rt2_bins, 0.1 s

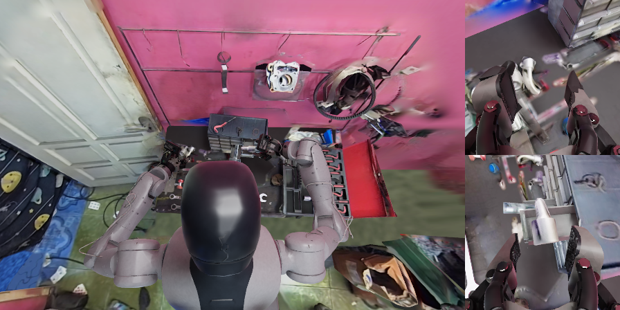R 474 -155 238, 33 79 -52, 94 -31 14, 53. L 496 193 145, 76 -46 -46, -51 -86 0, 50. Camera -20 -27 1283, 41 -2 -91, -3 -100 0

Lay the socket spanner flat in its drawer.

0 128 131 129 128 128 134 156 128 128 128 128 128 128 149
